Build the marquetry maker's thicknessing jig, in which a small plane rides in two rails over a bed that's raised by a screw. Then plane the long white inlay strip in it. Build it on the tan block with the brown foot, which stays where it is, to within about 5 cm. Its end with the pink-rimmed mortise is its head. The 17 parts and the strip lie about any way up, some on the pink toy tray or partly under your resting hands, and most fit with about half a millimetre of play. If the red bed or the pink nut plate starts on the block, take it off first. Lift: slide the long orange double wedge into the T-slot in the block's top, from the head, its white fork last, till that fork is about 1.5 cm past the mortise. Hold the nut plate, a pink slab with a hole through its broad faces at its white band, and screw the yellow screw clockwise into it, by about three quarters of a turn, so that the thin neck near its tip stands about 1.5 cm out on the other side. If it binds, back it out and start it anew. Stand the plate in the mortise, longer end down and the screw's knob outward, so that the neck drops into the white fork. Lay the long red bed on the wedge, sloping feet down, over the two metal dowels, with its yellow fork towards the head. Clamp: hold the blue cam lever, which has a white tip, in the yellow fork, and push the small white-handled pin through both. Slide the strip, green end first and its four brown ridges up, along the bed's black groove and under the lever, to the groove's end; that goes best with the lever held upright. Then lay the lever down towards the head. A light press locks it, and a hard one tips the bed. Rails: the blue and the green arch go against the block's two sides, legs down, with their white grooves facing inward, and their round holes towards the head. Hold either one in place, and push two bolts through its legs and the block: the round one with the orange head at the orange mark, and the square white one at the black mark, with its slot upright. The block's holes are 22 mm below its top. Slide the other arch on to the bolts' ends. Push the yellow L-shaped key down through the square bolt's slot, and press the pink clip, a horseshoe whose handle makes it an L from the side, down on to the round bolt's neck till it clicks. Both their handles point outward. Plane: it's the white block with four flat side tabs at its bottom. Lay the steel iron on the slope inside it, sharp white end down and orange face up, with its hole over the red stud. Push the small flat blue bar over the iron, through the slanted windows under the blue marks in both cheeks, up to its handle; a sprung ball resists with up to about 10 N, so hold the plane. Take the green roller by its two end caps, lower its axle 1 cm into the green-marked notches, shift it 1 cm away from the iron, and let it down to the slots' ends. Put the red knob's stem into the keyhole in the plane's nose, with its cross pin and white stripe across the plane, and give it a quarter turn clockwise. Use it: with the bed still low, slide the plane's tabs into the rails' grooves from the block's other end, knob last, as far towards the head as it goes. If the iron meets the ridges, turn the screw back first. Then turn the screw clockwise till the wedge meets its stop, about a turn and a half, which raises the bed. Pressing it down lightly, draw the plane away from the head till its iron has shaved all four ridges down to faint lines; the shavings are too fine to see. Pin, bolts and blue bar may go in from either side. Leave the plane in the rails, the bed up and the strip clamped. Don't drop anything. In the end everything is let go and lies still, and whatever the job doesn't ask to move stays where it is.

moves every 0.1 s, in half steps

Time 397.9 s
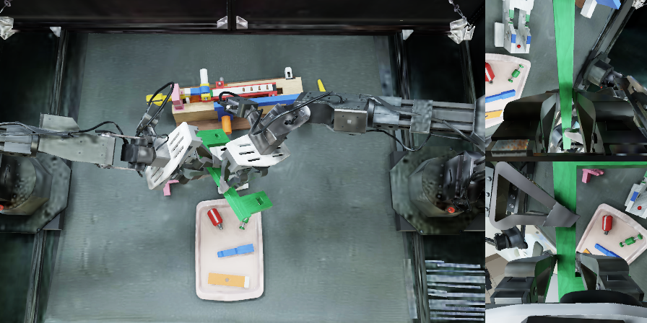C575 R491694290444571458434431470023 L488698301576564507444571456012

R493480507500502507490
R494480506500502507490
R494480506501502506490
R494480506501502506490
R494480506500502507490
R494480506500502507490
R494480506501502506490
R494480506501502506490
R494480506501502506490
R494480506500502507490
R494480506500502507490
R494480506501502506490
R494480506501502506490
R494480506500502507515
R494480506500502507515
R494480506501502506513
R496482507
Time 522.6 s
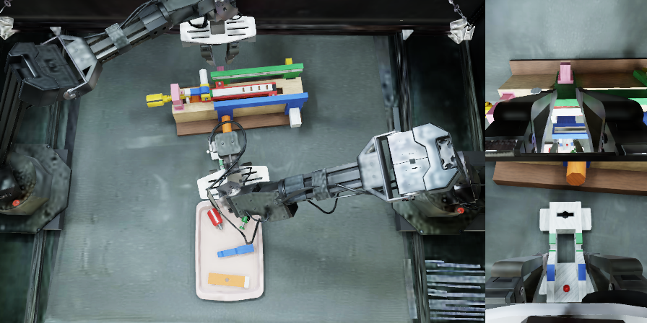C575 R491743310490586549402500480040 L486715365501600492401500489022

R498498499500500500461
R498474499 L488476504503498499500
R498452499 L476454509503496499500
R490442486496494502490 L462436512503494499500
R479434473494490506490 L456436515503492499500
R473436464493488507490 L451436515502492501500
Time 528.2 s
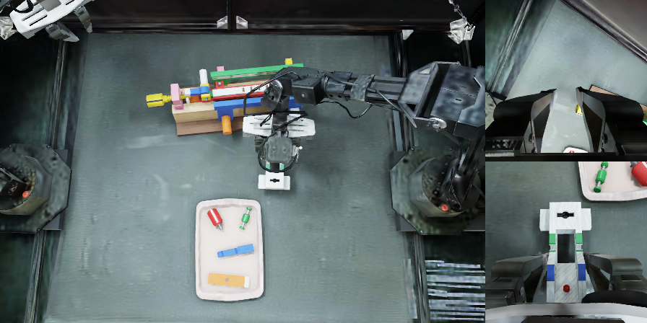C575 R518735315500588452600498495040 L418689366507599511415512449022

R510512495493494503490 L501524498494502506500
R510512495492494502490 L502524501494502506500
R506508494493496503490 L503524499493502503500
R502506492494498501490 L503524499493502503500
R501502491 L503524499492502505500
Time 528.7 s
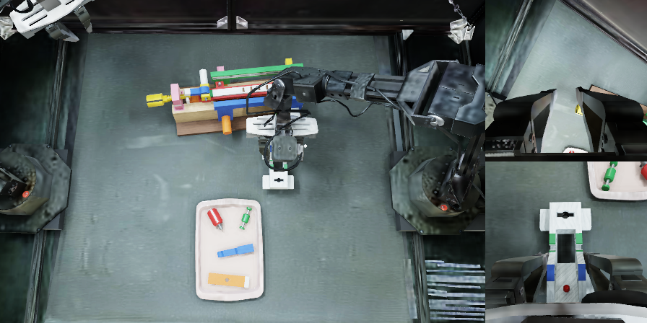C575 R519737315500587451600499499040 L418689366507599511415512449022

R498500492 L500524500494502506500
R498500492 L501524498494502506500
R498500492 L503524499492502505500
R498500492 L503524499493502503500
R498500492 L503526499493502503500
R498500492 L503524499492502505500
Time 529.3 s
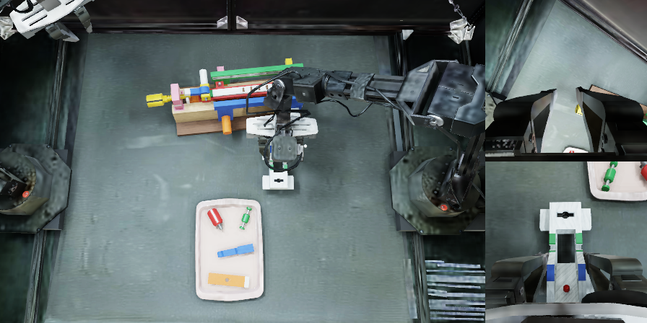C575 R519737315500587451600499499040 L418689366507599511415512449022

R500500493 L500524500494502506500
R500500496 L502524501495502504500
L502524501495502504500
L503524499492502505500
L501524498492502505500
L503524499492502505500
L502524501495502504500
L502524501495502504500
R501508498 L503524499492502505500
R501516498 L501524498492502505500
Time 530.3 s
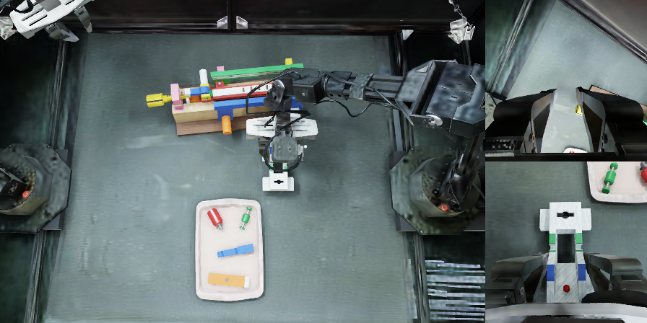C575 R519738314501586449600499499040 L418689367507599511415512449022

R498518499 L503524499492502505500
R498514499 L502524501495502504500
R498512499 L502524501495502504500
R498514499 L503524499492502505500
R499518497 L501524498492502505500
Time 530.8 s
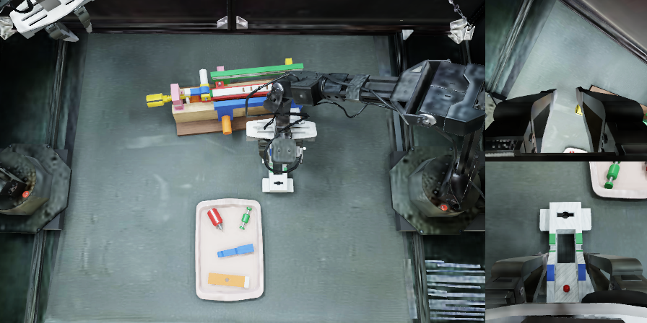C575 R519741314500586449600499499040 L418689366507599511415512449022

R498514499 L503524499492502505500
R499510497 L502524501495502504500
R498504499 L502524501495502504500
L503524499492502505500
L501524498492502505500
L503524499492502505500
L502524501495502504500
L502524501495502504500
L503524499492502505500
L503524499492502505500
L503524499492502505500
L502524501495502504500
L502524501495502504500
L503524499492502505500
L503524499492502505500
L503524499492502505500
R500500500500500500515 L502524501495502504500
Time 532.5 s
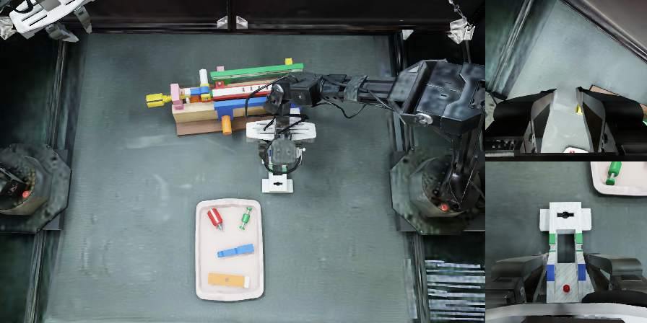C575 R519742314500586449600499499040 L418689366507599511415512449022

R501500498500500500515 L502524501495502504500
R500500500500500500513 L502524501495502504500
L503524499492502505500
L503524499492502505500
L503524499492502505500
L502524501495502504500
R501478506 L502524501495502504500
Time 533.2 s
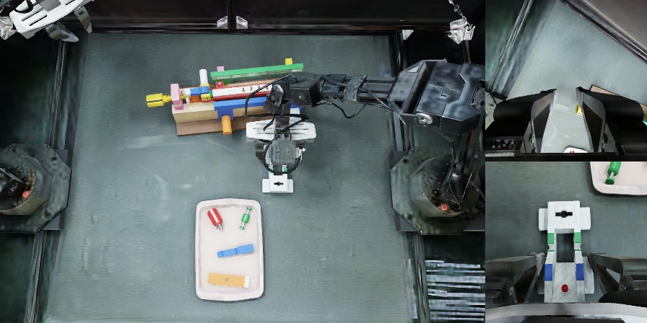C575 R519743314500586449600499499053 L418689366507599511415512449022

R501456510 L503524499492502505500
R489436507502492504500 L503524499492502505500
R474422508505486510500 L503524499492502505500
R459430494509474512500 L502524501495502504500
R450440478512466515500 L502524501495502504500
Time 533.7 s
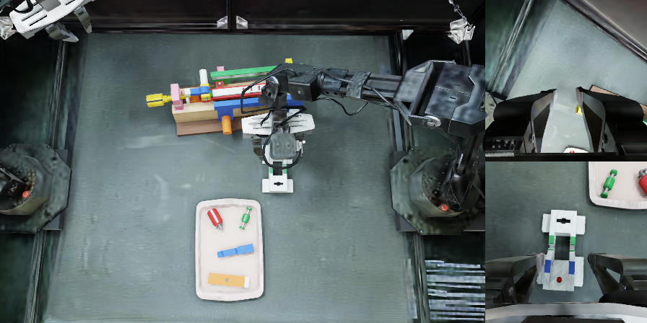C575 R517733315504587451600500509053 L418689366507599511415512449022

R446452462514458516500 L502524501495502504500
R445458459514456516500 L503524499492502505500
R446466458514456516500 L501524498492502505500
R447476453513458513500 L503524499492502505500
R448484447514458511500 L502524501495502504500
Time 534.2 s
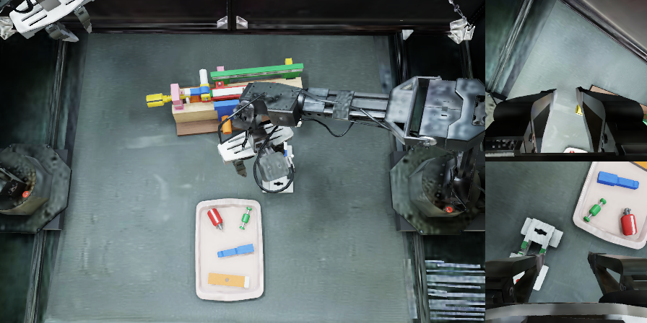C575 R506727305510592462591507541053 L418689366507599511415512449022

R449488442514456511500 L502524501495502504500
R451492439513456513478 L503524499492502505500
R450496436513456513478 L503524499492502505500
R452500433513458513488 L503524499492502505500
R452502428512458515500 L502524501495502504500
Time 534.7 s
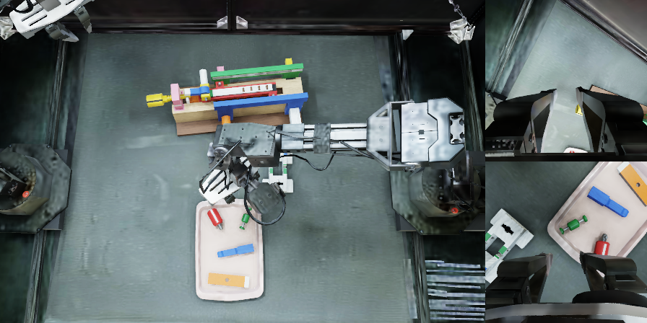C575 R496728291513596475572508569032 L418689366507599511415512449022

R467498451508472510500 L502524501495502504500
R468500450508474510500 L503524499492502505500
R464504445509470512500 L501524498492502505500
R468502452507474511500 L503524499492502505500
R472502438509472512500 L502524501495502504500
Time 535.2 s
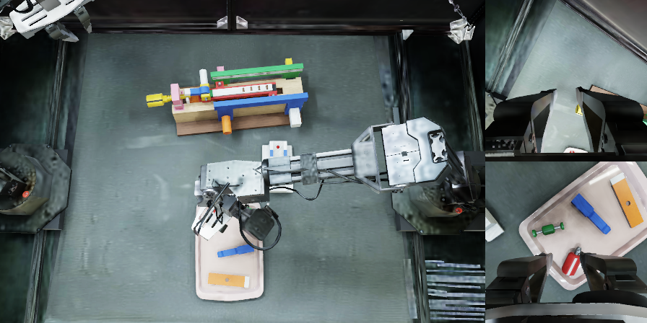C575 R491731280513598484555507583032 L418689366507599511415512449022

R468502433510470514500 L502524501495502504500
R473500448507476511500 L503524499492502505500
R477500446505476510500 L501524498492502505500
R475500445507474511500 L503524499492502505500
R473502437508472514500 L502524501495502504500
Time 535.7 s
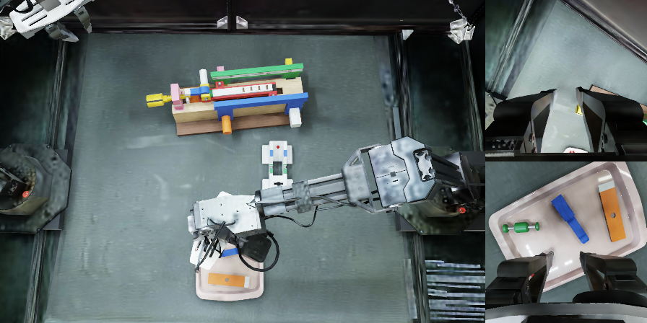C575 R487734268510599491538504592032 L418689366507599511415512449022

R475500426508470514500 L502524501495502504500
R481496446504478512500 L503524499492502505500
R485494456504482509500 L503524499492502505500
R484494462504484509500 L503524499492502505500
R484492462503484511500 L502524501495502504500
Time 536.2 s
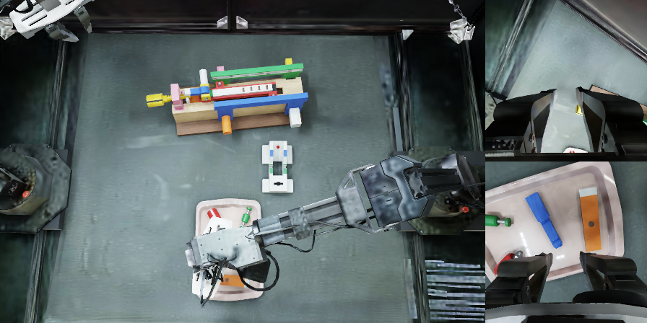C575 R484736258506600497523502597032 L418689366507599511415512449022

R487492459501484510500 L502524501495502504500
R487488471500490507500 L503524499492502505500
R488488478500492507500 L501524498492502505500
R490486482502492508500 L503524499492502505500
R490486478502492508500 L502524501495502504500
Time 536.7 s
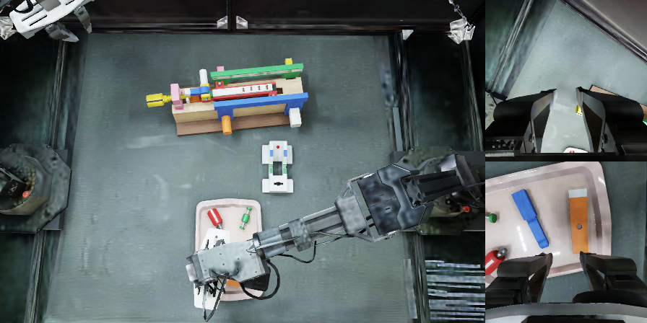C575 R484737253504600498516501599032 L418689366507599511415512449022

R490486475500492507500 L502524501495502504500
R490488475500492507500 L503524499492502505500
R490486478500490507500 L501524498492502505500
R490486482500494507500 L503524499492502505500
R491486488501496506500 L502524501495502504500
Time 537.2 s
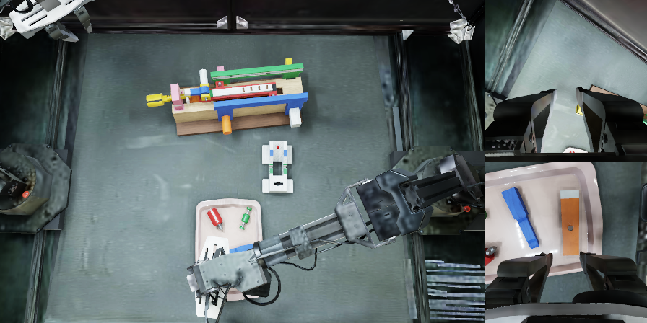C575 R484738250502600499512501599032 L418689366507599511415512449022

R489482491500498504500 L502524501495502504500
R493484493 L503524499492502505500
R493484496 L501524498492502505500
R493484496 L503524499492502505500
R491482495 L502524501495502504500
R491482495 L502524501495502504500
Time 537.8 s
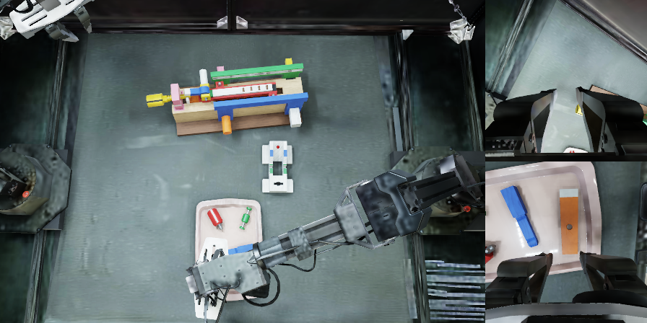C575 R483737249502600499512500599032 L418689366507599511415512449022

R493486496 L503524499492502505500
R495488497 L503524499492502505500
R495488497 L503524499492502505500
R495488497 L502524501495502504500
R495488497 L502524501495502504500
R496488495 L503524499492502505500
R498490496 L503524499492502505500
R498490496 L503524499492502505500
R498492499 L502524501495502504500
R497492498 L502524501495502504500
R498492499 L503524499492502505500
R498492499 L503524499492502505500
R498492499 L503524499492502505500
R498492499 L502524501495502504500
R498492499 L502524501495502504500
R498492499 L502524501495502504500
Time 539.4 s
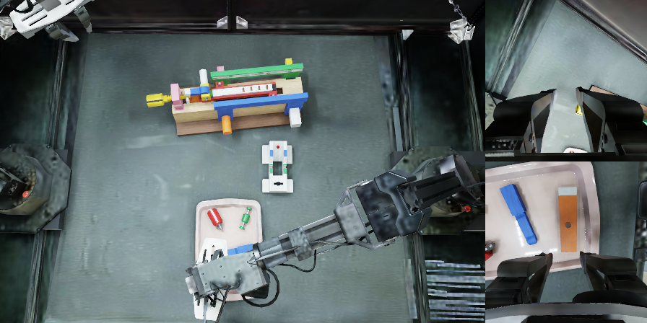C575 R483737249502600499511501599032 L418689367507599512415512449022

R498492499 L501524498492502505500
R499492497 L501524498492502505500
R499506497 L503524499492502505500
R499518497 L502524501495502504500
R501516498 L503524499492502505500
R503524502 L503524499492502505500
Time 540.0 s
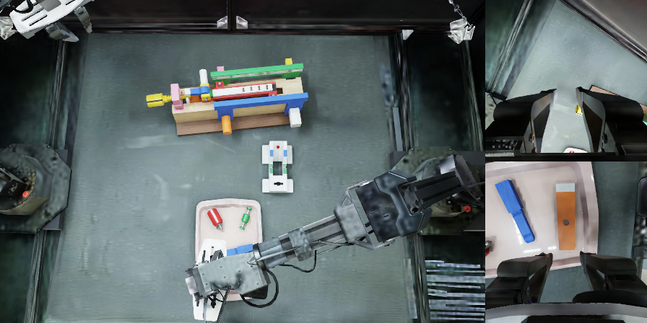C575 R482737248499600498511502599032 L418689366507599511415512449022

R505530503 L503524499492502505500
R505536503 L502524501495502504500
R507534504 L502524501495502504500
R510536504 L502524501495502504500
R510536504 L503524499492502505500
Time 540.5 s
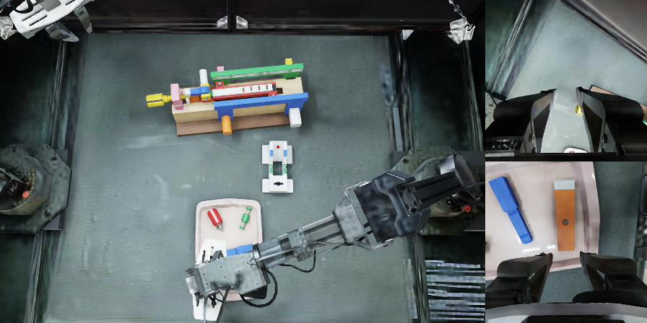C575 R481740248499600498511502599032 L418689367507599512415512449022

R510538504 L503524499492502505500
R509538505 L503524499492502505500
R510534504 L502524501495502504500
R510528504 L502524501495502504500
R510522504 L503522499495502504500
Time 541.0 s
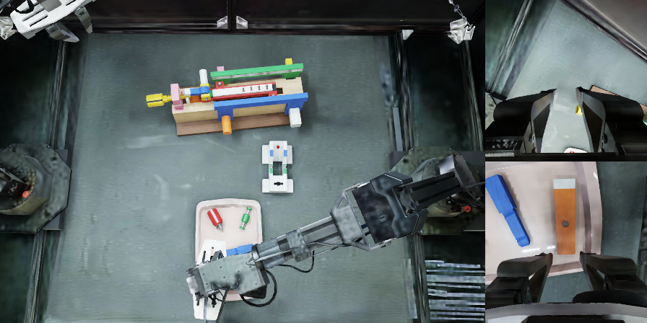C575 R481742248499600498511502599032 L418689367507599511415512449022

R510522504 L501520498495502504500
R510522504 L501520498495502504500
R510522504 L501520498495502504500
R510522504 L501520498495502504500
R510522504 L501520498495502504500
R508516502 L502516501495502504500
R503508502 L502510501
R502506501 L501506498
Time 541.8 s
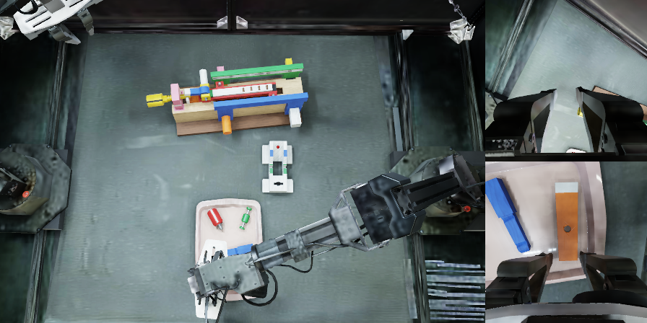C575 R482745249501600499511501599032 L418691367506599509415509449022

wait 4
R500502500
R500504500
hold
hold
R502504501502500501468
R502504501500500500468
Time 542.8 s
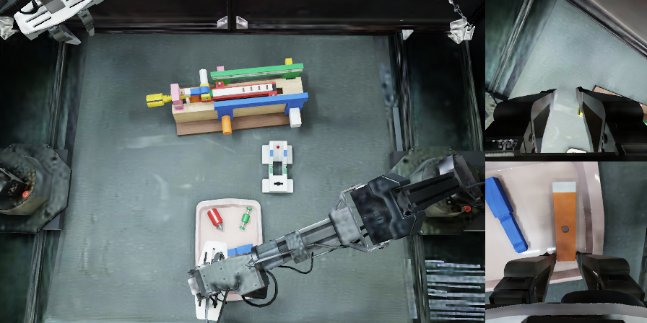C575 R482745248500600499511501599023 L418692367505599509414509449022

R501502506500500500477
R501502506500502500477
R501502506500500500477
R501502506
R501502506
R501502506
R501502506
R501502506
R501502506
R501502506
R502502504
R502502504
R502502504
R502502504
R502502504
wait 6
R502482504
R502462504
R506448513506508499490
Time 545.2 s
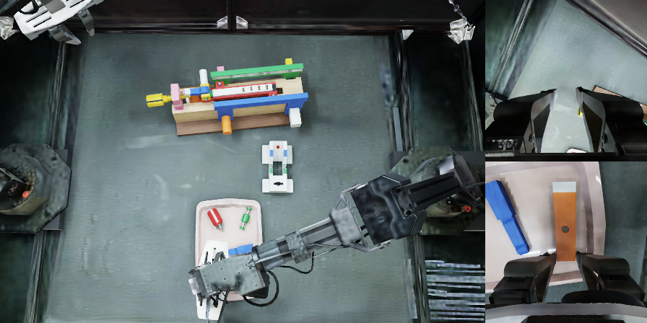C575 R484745249502600500510500599024 L418692367505599509414509449022

R506434520509514501490
R508434536514524504490
R513444548517532506490
R519454556520536505490
R522458560522536506490
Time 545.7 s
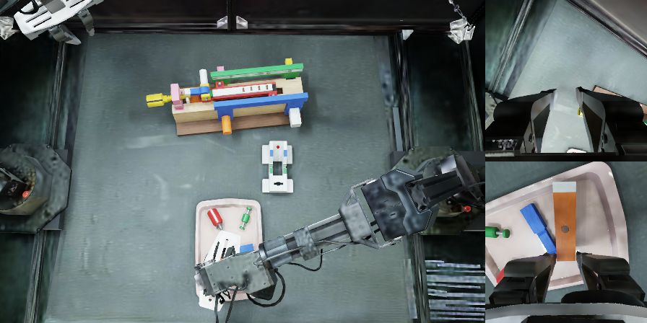C575 R488739258505599513530486594024 L418692367505599509414509449022

R521456562523536509490
R521454565524538510490
R521454565525538513490
R523452566525536513490
R523452566524534515490
